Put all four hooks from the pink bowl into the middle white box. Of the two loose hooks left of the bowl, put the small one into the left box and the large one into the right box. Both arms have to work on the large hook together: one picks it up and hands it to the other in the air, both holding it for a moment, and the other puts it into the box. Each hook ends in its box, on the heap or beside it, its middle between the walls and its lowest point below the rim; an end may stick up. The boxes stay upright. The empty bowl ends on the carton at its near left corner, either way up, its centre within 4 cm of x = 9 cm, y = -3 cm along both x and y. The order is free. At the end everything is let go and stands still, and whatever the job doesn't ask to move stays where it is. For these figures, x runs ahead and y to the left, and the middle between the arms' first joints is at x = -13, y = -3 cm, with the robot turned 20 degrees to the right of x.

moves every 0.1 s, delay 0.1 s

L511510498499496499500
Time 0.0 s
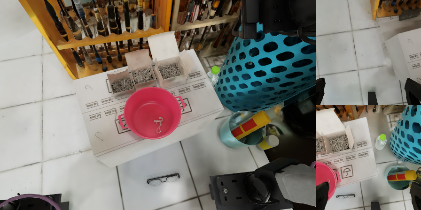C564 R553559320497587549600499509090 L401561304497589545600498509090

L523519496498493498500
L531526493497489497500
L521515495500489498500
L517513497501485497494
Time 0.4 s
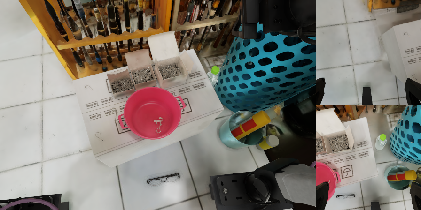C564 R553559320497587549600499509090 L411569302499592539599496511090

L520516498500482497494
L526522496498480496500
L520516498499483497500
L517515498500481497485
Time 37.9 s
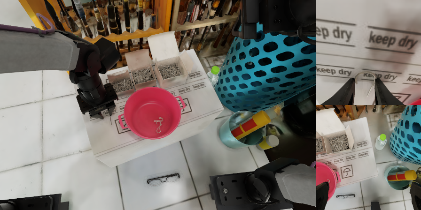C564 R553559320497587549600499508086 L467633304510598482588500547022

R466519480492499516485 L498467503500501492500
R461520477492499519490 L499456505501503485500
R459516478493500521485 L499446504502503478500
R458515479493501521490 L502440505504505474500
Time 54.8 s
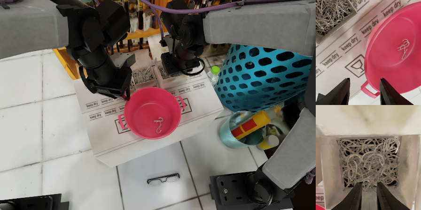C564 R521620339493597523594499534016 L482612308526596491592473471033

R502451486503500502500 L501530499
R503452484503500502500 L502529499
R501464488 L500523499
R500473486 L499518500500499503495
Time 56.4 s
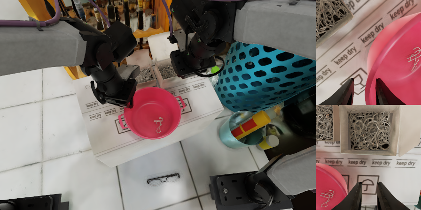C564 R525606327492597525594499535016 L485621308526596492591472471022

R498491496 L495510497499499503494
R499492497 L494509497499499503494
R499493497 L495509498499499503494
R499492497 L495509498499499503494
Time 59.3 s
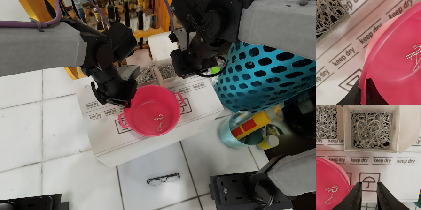C564 R525603326491596526594500535016 L485622308527596492591472471004

L493508497499499504500
L493508498499499504500
L493508497499499504500
L493508497499499504500
L493508497498499504500
L493508497499499504500
L493508497499499504500
R496499498499492500500 L493500498499499504490
R493498496499485500500 L493492497499499504496
R490498494498477500500 L484482496499499504497
R487497493498473501500 L476473494499499503497
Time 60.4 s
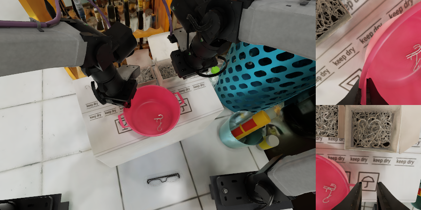C564 R524604326490596525591498542016 L485621307526596491592473471004

R485496493498471501500 L465473491
R484495494498471501500 L457476491
R486495496498477502500 L463486492
R486497496497477501500 L463494489
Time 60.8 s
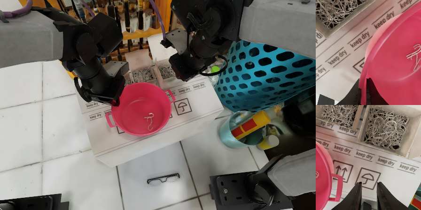C564 R522602324485597521578499563016 L474615305525597492593474473003

R486499494496476501500 L463496489500503501497
R487501495496480501500 L469495491
R487502494496478501500 L466493492502502499497
R486503493496476500500 L464493491502503499497
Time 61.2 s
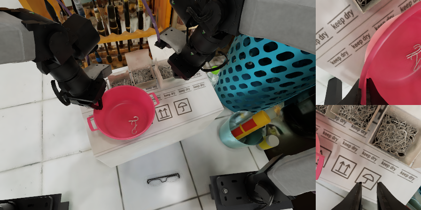C564 R520601323481597516566500575016 L465615303524597491593475473003

R487503494496480500500 L469496491
R486502494496478501500 L475505493
R487502493495477501500 L482514494501503499497
R488502494495480501500 L485516494
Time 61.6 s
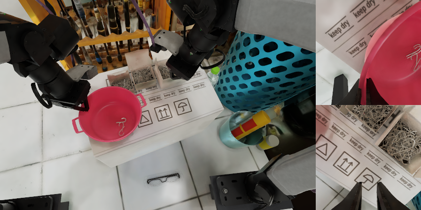C564 R517600322479597512550500586016 L455617300523597490593475473003

R487503493495478501500 L491514500502502499497
R487503491495476501500 L497512504504502499497
R488503492495479501500 L500509504503502499497
R487503491495478501500 L499507502
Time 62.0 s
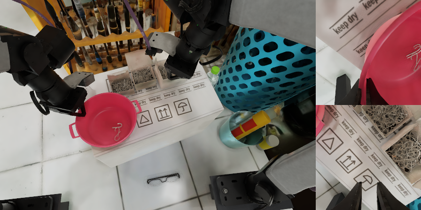C564 R515600321478597506533502594016 L453621300524597491592475472003

R487503490495475500500 L499504502
R486502490494474500500 L498503500
R486503489494474500500 L498503499
R489503489494478501500 L498503498
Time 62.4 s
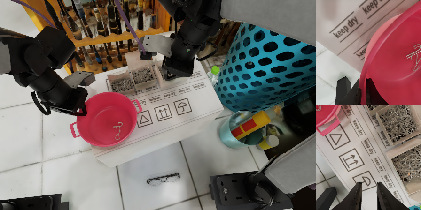C564 R512599320478598500513502599016 L454621301524597492592475471003

R490504488494478501500 L498503498
R490503488493477500500 L498503498
R489503490493479500500 L498503498
R491504491494484500500 L498503498499500500525
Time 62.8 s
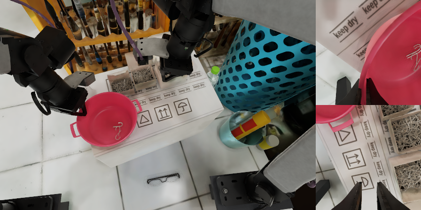C564 R510599318479598495494504600016 L454621301524597492592475471003

R495505491494490501500 L498503499499500500525
R497505492494494501500 L498503499499500500518
R497505493494496501500 L498503499
R497505494494497501500 L498503499
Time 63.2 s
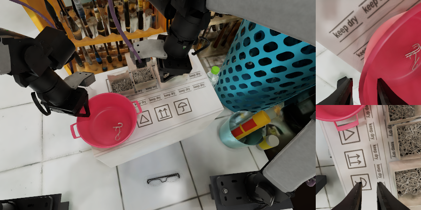C564 R509599317480598493487504599016 L454621300524597492592475471027

R497505495494498501500 L498503499
R496505495495498501500 L498502499
R496505495495498501500 L498502499
R497505495495498501500 L498502499
R497505495495498501500 L498502499
R496505495495498501500 L499502499
R497505495495498501500 L499502498
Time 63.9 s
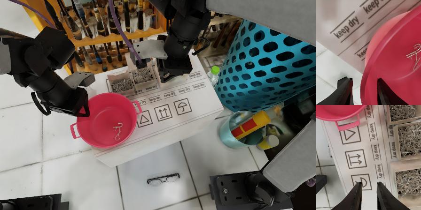C564 R509599317480598493487505599016 L453622301524597492592475471027

R497505495495498501500
R497505495495498501500
R496505495495498501500
R497505495495498501500
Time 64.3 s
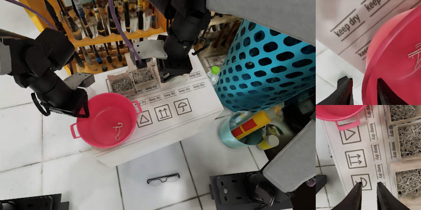C564 R509599317479598492486505599016 L453622300524597491592475471027

R497505496495499500500
R498505497496499500500
R498505497496499500500
R497504497496499500500
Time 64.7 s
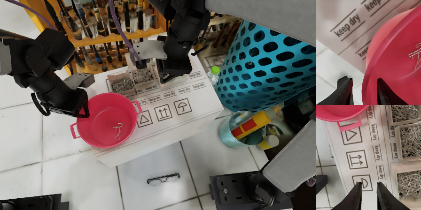C564 R509599317479597491486506599016 L453622300524597491592475471027

R497504497496499500500
R497504497496499500500
R497504498496499500500
R497503498497499501500
R498503498497499501500
R498502498
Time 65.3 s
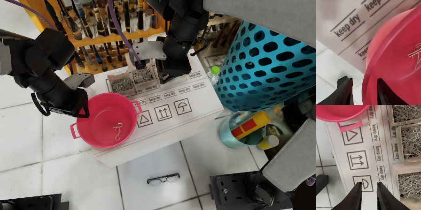C564 R509600317480597490486507599016 L453622300524597491592475471027

R498502498
R499502498
R499502498
R499502498
R499502498
R491506490497495500500 L494485500
R483510483496491499500 L489471500
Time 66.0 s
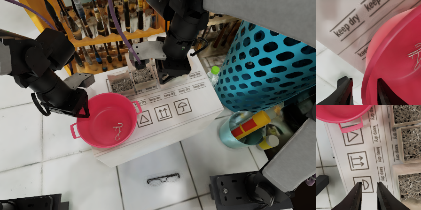C564 R508600316479597489485508599016 L453622300524597491592474471027

R477513478495488498500 L485460500
R474514476495486498500 L480453498
R475512477496485499500 L475455492
R477511478496485499500 L471460485
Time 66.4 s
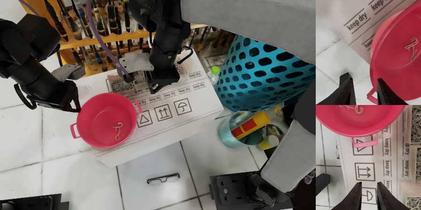C564 R500604309483597482471513595016 L447611301525597493593474472027

R478511477495484498500 L469464481
R477511477495484498500 L468466480
R478512477495484498500 L467467479500503500500
R480512475494484498500 L466467479500503501500
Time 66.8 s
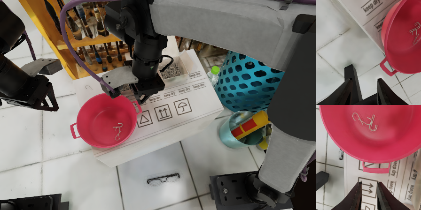C564 R493607303487596477458516589016 L438604297525596492593474474027

R480512475494484497500 L466467479500504501500
R481512476494484497500 L467468479500504501500
R480516474494482497500 L478477484500505501500
R483518473494482497500 L488485488500505502500
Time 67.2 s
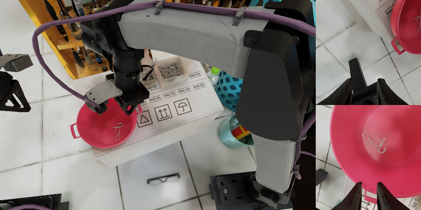C564 R484612296494595471442521579016 L426595292526596493593473475027

R486517475494484497500 L496491492499505502500
R493518480495488497500 L498492496500503502500
R498517486496492497500 L498492498
R502517490497495498500 L497492499
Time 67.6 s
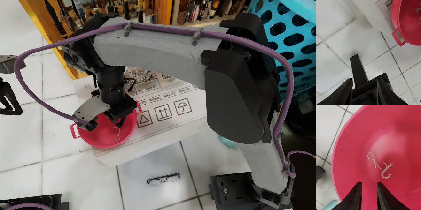C564 R480617290500594467432524570016 L426595290526596491592472472027

R502516492497496498500 L497492499
R502517492497497498500 L497492500
R502517492498497498500 L497492500
R502517492498497498500 L497493500
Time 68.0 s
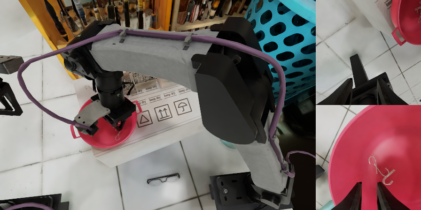C564 R479620289501594466430525567016 L426595290526596491592472472027

R502516492498497498500 L497493500
R502516493498498498500 L497493499
R503515494498498498500 L497493499
R503512494498499498500 L497493499
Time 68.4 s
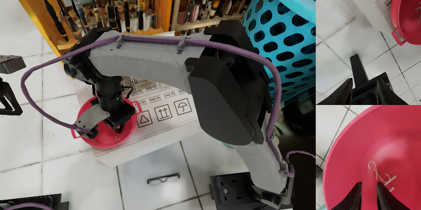C564 R479623288502594465429526565016 L426594290526596491592472472027

R503509495498499498500 L497493500
R503508495498499498500 L497493500
R504508495498499498500 L498493500
R504508495498499498500 L498494499
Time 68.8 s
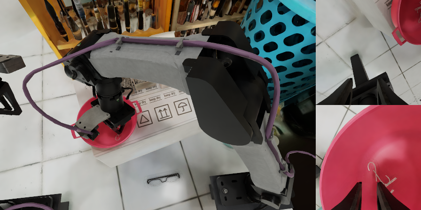C564 R479623288502594465429525565016 L425594290526596491592472472027

R504508495498499497500 L498494499
R504507495498499497500 L498494500
R504507495498499497500 L498494500
R504506495498499498500 L498495500
R504505496 L498495500
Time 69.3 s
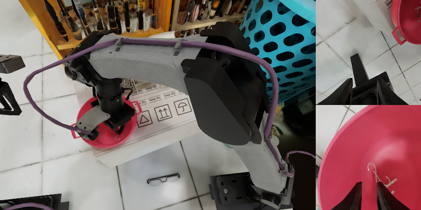C564 R479624288502594465428526565016 L425594290526596491592473472027

R504505496 L498495500
R504505495498500498500 L498495500
R504505496 L498495500
R504505496498500498500 L499495500
R504505496 L499496500
R504505496
R504505496
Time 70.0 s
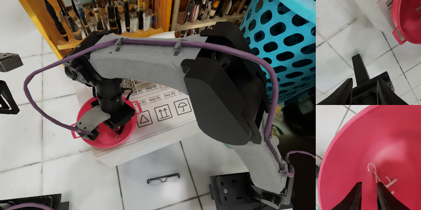C564 R479624288502594465428526565016 L425593290525597492592474471027

R504505496
R504505496
R503504497
R502503498
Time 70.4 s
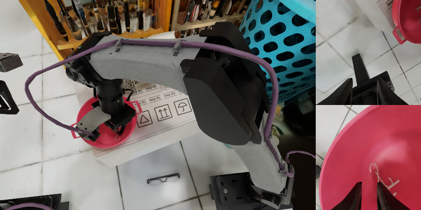C564 R479625287503593464429527565016 L425593290525597492592474471027

R501503498
R501503498
R501502499
R501502499
R500505498501499500484
R500508497503498501484
R499510496504498502500
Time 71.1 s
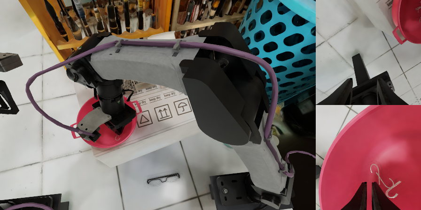C564 R480626286503593464428528564000 L425593290524597492592474471027

R497507498505498504500
R496503502505499504500
R496500505505500503500
R496498506504500502500
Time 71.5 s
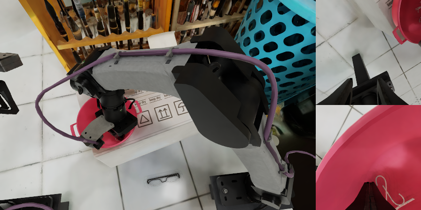C564 R481631284504593464427528563000 L425593290524597492592474471027

R498499505503500501500
R500501504503500499500
R501503504
R502506503502500498500
R503509503501500497500
R504511502501500496500
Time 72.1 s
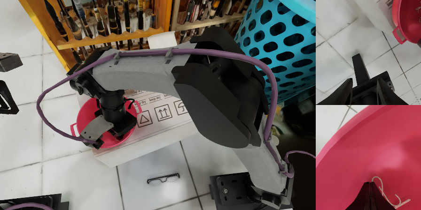C564 R480632284504593464427527563000 L425593290524597492592474471027

R504512502501500496500
R505512502501500496500
R500500500500500500500
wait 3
R500505500
R500510500
R499511502
R497513503
R495513506
R492513509
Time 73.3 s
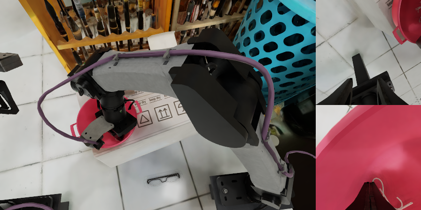C564 R480632284504593464427528563000 L425593290524597492592474471027

R490513511
R487513514
R485513516502500502500
R483513518503500504500
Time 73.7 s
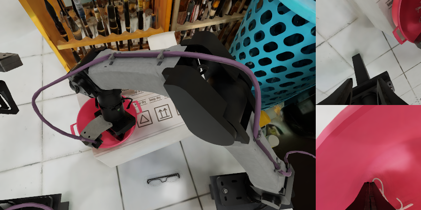C564 R480632284508592461429533562000 L425593290524597492592474471027

R480513520504500505500
R478513523505499506500
R478513524505499507500
R480513523506500507500
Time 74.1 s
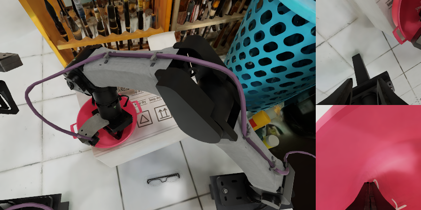C564 R478632286510590459429535561000 L425593290524597492592474471027

R485504521507499507500
R486495520509499507500
R487491520515498510500
R489486519520497512500
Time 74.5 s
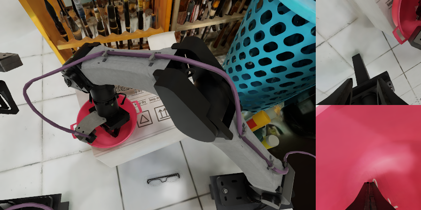C564 R476632287507591460428533561000 L425593290524597492592474471027

R489481522525497514516
R488477525527496515516
R486477525525497514530
R486480524522498513518
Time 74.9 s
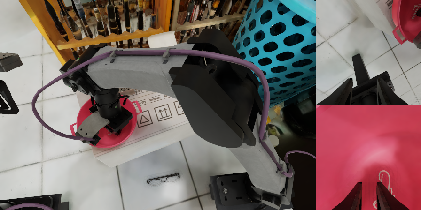C564 R476630290500597478423514562024 L425593290524597492592474471027

R487483524519499511509
R489486521516499510500
R491485517513499508500
R491484513510500507500
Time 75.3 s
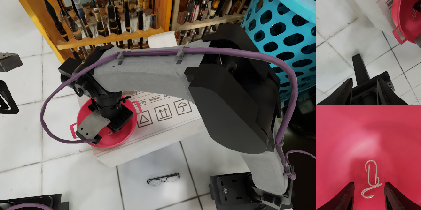C564 R475630294495599489422503562033 L425593290524597492592474471027

R491482511508500506500
R492482509507500505500
R494482508506500504500
R494482507506500504500
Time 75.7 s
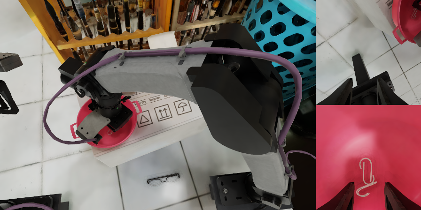C564 R475630295494599491421501562033 L425593290524597492592474471027

R494482507505500504500
R494482507505500505500
R494482507505500505500
R494482507505500505500
R494482507505500504500
R494482507505500504500
R495484506505500504500
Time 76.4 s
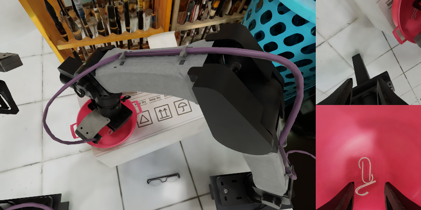C564 R474629295493599492421499562033 L425593290524597492592474471027

R496487506504500503500
R496488506504500503500
R496489505504500503500
R496489505504500503500
R496489505504500503500
R497489505503500503500
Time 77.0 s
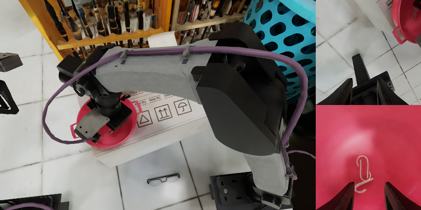C564 R474629295492599493421498562033 L425593290524597492592474471027

R497489504503500503500
R497490504503500502500
R498493503
R499495503
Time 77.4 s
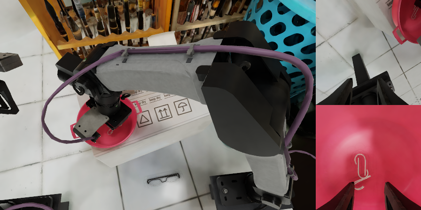C564 R473627296491599494421497562033 L425593290524597492592474471027

R499495503
R498495503
R497496500501500502500
R496497497
R496499495499500502500
R495499494498500503500
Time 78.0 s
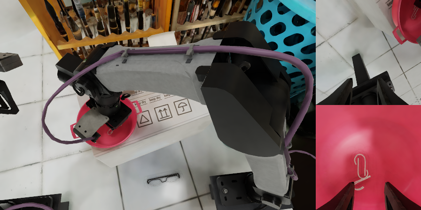C564 R473628296491599494421496561033 L425593290524597492592474471027

R494499493498500503500
R494501492497501503500
R494501491497501503500
R493501491496501504500
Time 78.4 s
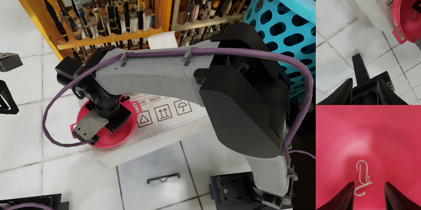C564 R473628294490599493421496561033 L425593290524597492592474471027

R494502491496501503500
R495503493497501502500
R497505495498501501500
R499507496
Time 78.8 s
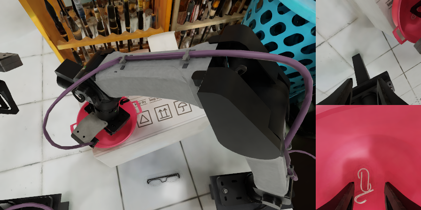C564 R472629292488599491420496560033 L425593290524597492592474471027

R500509496497502499500
R500511497497502498500
R500511497497502498500
R501514497497502497500
